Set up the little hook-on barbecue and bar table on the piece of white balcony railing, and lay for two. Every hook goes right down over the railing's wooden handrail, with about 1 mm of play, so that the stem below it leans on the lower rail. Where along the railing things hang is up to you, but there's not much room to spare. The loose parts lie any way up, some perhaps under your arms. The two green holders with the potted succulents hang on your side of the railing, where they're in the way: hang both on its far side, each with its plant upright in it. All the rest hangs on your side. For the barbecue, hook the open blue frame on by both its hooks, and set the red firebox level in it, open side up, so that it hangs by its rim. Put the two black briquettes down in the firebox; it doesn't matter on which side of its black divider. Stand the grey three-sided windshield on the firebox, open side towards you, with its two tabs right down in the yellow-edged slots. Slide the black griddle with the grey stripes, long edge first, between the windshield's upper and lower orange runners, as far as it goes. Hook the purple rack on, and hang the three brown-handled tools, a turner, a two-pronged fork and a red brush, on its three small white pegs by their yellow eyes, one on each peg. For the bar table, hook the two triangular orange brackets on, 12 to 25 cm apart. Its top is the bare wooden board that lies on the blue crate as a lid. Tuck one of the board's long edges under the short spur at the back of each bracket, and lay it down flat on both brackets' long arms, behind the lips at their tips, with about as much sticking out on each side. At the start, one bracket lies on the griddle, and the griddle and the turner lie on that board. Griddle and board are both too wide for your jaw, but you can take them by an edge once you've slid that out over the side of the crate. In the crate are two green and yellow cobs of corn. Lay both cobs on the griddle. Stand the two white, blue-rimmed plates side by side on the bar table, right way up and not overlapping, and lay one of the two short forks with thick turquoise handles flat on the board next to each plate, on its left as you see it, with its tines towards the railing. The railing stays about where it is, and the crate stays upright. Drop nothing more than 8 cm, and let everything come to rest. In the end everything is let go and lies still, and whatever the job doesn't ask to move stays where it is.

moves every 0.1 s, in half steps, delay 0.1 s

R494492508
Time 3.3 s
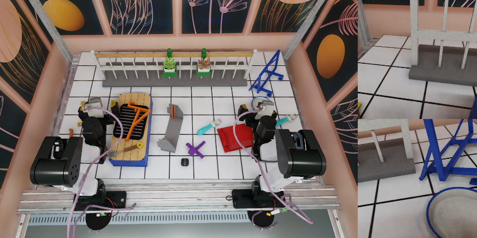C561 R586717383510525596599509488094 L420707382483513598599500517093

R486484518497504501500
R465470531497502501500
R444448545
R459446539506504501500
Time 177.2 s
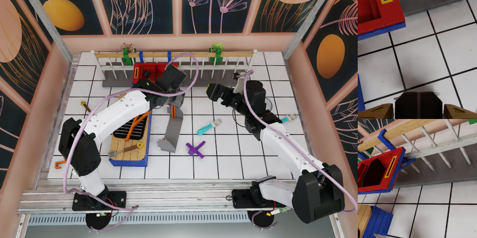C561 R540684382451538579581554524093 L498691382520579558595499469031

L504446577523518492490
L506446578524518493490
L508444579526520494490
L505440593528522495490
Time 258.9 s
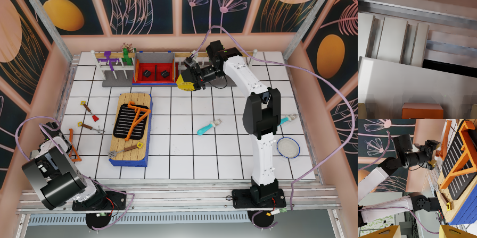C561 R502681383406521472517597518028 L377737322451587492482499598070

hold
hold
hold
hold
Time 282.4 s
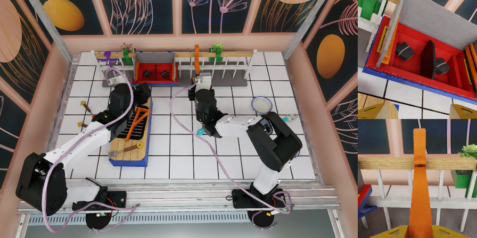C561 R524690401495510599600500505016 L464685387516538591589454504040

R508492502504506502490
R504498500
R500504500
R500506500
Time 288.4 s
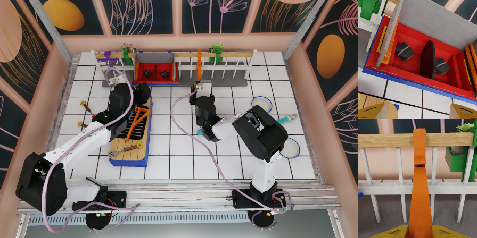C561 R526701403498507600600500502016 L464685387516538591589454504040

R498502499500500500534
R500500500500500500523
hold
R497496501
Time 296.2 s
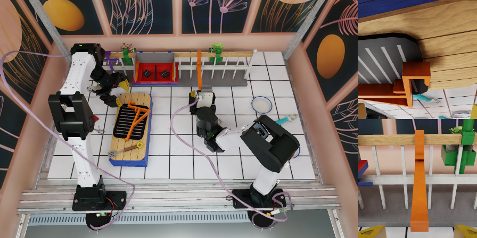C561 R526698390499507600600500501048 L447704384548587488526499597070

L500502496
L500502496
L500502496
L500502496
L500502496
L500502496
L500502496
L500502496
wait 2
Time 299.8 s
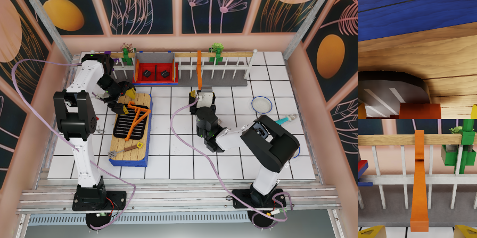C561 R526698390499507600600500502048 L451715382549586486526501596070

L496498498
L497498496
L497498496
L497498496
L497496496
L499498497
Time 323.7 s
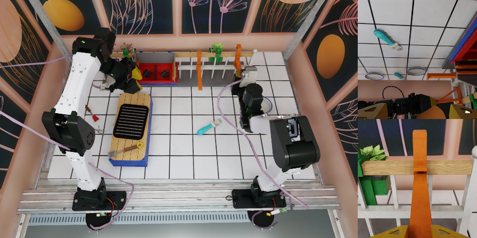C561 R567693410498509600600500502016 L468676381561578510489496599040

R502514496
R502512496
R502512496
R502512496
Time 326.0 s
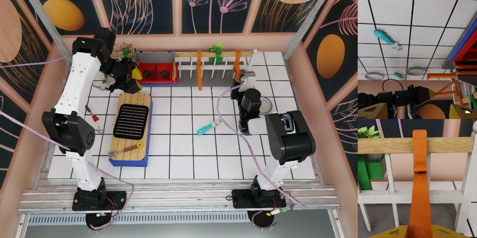C561 R568701409499510600600500501016 L468676381561579510489496599040

R498524492493500501490
R498524492493500501490
R499524493493500501490
R499524493493500501490
R499524493493500501490
R499524493493500501490
R499522493493500501490
R498522492493500501490
R498524492491500500490
R497512496496500500490
R500500500500500500490
R500500500500500500534
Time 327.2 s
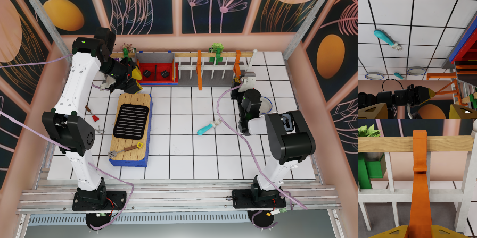C561 R568701409499510600600500501016 L468676381561579510489496599040

R498500499500500500534
R498502499498500499523
R498504499
R498506499
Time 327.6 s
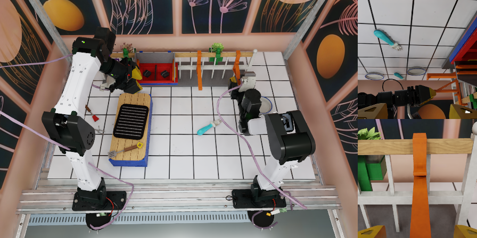C561 R568700409499509600600500501048 L468676381561579510489496599040

R498506499
R498506499
R498506499
R500506500
R500506500
R500506500
R500506500
R500504500
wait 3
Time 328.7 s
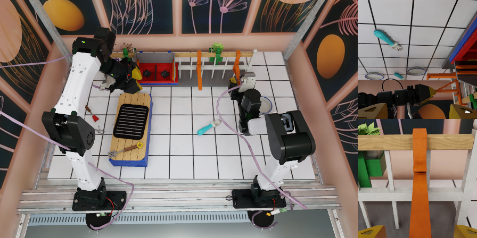C561 R568701409499510599600499501048 L468676381561579510489496599040

hold
R502496501
R500496500
R500496500
R500496500
R500496500
R500496500
R500496500
R500496500
R500496500
R500496500
R500496500
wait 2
R500496500
R500504491500500500500 L486518492498506504500
R501512480496500500500 L471534482495510509500
R503518470494500499500 L446550478496516516500
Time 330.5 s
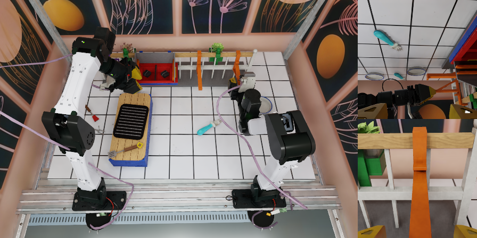C561 R568702409499511599600499501048 L468677382561579510489495599040

R502516462491500500500 L430556474499520520500
R499514468493500501500 L437544473499520518500
R498512470493500501500 L436544470499522518500
R496514469491500500500 L434544467498524517500
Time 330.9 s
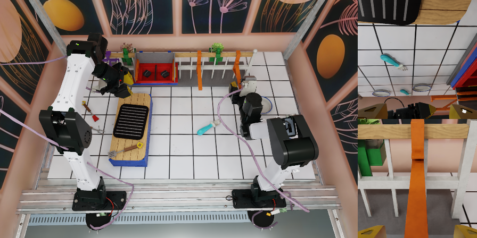C561 R569703404499513599600499501048 L458684381555583507495494600040

R497514464491500500500 L427550463496524516500
R495512472494500499500 L445538466496520512500
R496506478 L447540467496520512500
R498504478496502500500 L447544467493522512500
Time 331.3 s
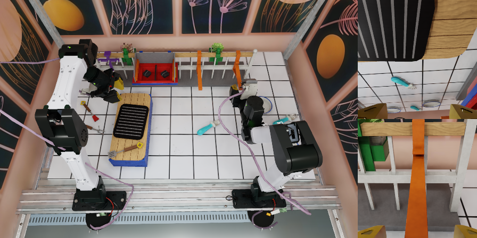C561 R569702400498514599600499502048 L447691379549587504503494600040

R500496475499502502500 L435552465492522514500
R500498479 L444544470492518511500
R499494486502502501500 L443548472492520511500
R498490490502502501500 L440552472493522512500
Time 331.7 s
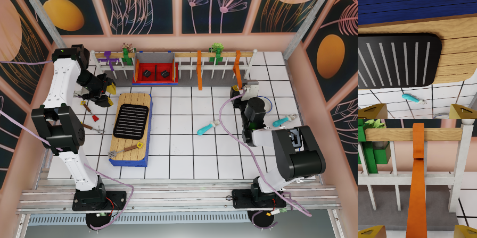C561 R569700398498513599600499502048 L438696377545589502509493599040

R498482490505502503500 L429562471492522514500
R498486490 L444550477493518510500
R498498492 L445550484496518512500
R497506494 L440552488500520513500
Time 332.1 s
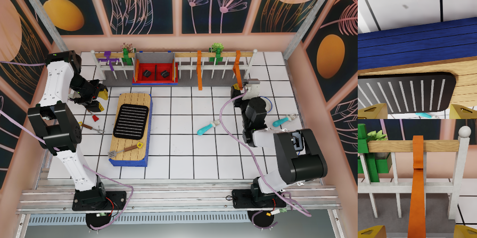C561 R569697397498509600600499502048 L428702374540592498516495599040

R498508495 L430560487500522513500
R498508495 L441550491499518511500
R498508495 L440552488498520512500
R498508495 L439552483497520514500
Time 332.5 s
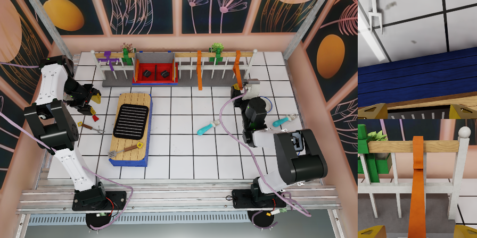C561 R569697397498509600600499502048 L418708374534594497523495597040

R499504497 L430558478495522513500
L444548481494516511500
L448544486496516512500
L456538488497516510500
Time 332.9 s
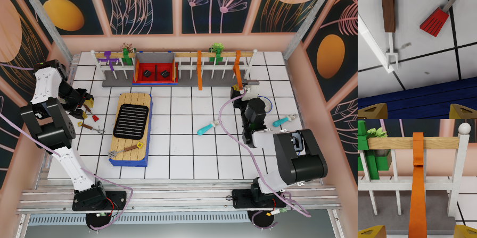C561 R569697396499510600600499501048 L409713372529595495528496596040

L456536488497516510500
L457536486495512509500
L466532487494512506500
L474528489494510506500
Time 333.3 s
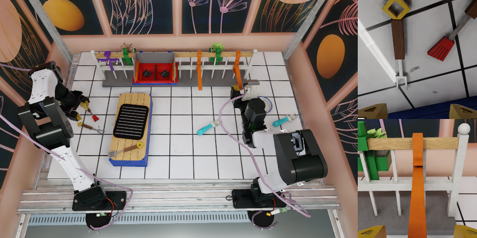C561 R569697396499510600600500501048 L401717372524597495534496594040

L481526485495508502500
L483524482493506501500
L485524478490504497500
L487526477490504497500
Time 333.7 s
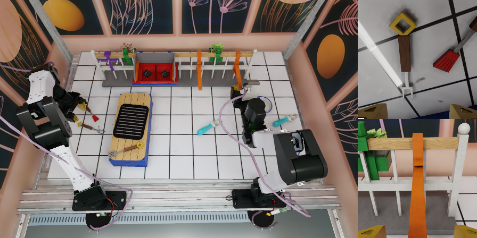C561 R569697396499510600600500501048 L398718372522597495535496593040

L492524477489504494500
L497520480490504497500
L501516482492504498500
L504514484492504498500
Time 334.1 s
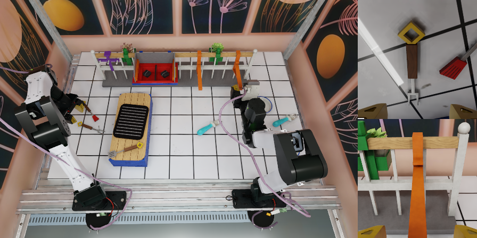C561 R569697396499510599600500501048 L396720371523597494535497594040

L504514484492504498500
L504514484492504498500
L504514484492504498500
L503512486492502498500
L503510490494502499500
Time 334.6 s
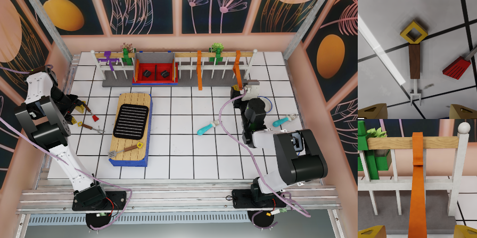C561 R569697396499510599600500501048 L396721370524597493536498593040

L502506492
L503502495
hold
hold
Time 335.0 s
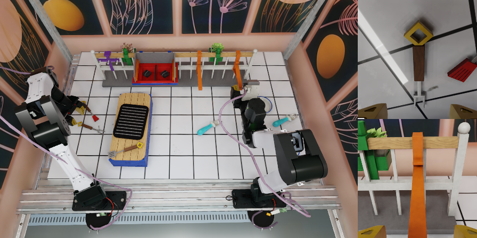C561 R569697396499510599600500501048 L396722369524597491537500593040

hold
hold
hold
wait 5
L501512507504498500500
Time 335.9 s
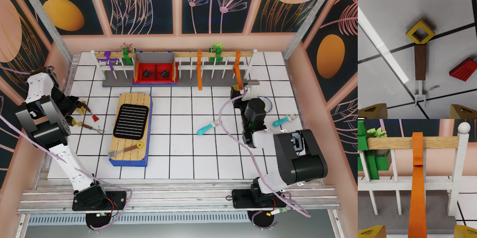C561 R569697396499510599600500501048 L396722368524597490537500593040

L504524514506496501500
L509546514506496501500
L507554520510494503500
L507552524510494503500
L505546525512496504500
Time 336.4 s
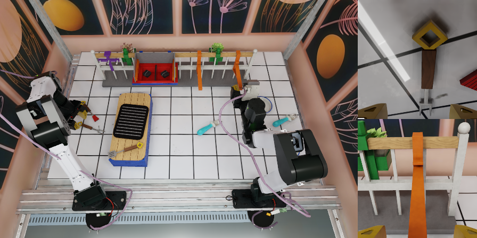C561 R569697396499510599600500501048 L398728366525596488536502593040

L502538526512496504500
L500532521510496503500
L499528520510496503500
L499522520510496503500
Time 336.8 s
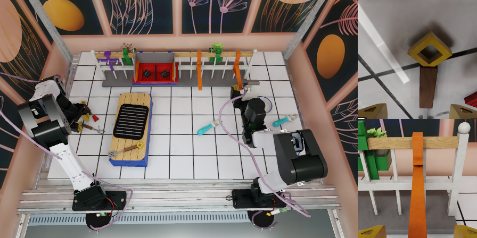C561 R569697396499510599600500501048 L399733366525596488536502593040

L500520516508496502500
L501518514506496501500
L503520511504496500500
L504518509504496500500
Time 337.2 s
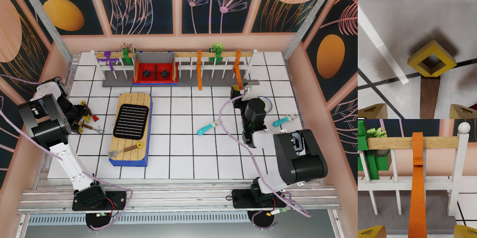C561 R569697396499510599600500501048 L399735366525596488535502594040

L503514511506496501500
L501510514508496502500
L499506518508498502500
L499504518508498502500
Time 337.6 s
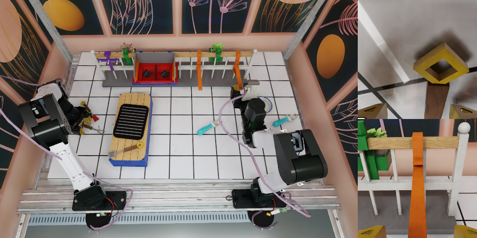C561 R569697396499510599600500501048 L399737365525596487535503594040

L499504518508498502500
L499504518508498502500
L500502516506498501500
L502502510
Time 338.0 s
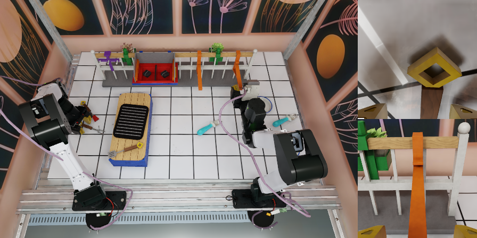C561 R569697396499510599600500501048 L399737366524596489535502594040

L502500505
hold
hold
hold
